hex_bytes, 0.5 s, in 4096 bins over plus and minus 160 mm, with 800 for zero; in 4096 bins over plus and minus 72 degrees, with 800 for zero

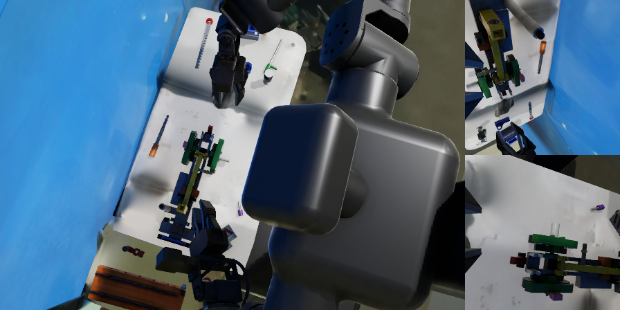R -10 1045 358, -1 88 -48, -99 5 13, 38. L -73 991 60, -20 50 84, 53 -67 52, 27. Camera 1150, 0 98 19, 100 0 0

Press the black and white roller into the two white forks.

43150964A8B8912680A42800800800800800800BB4
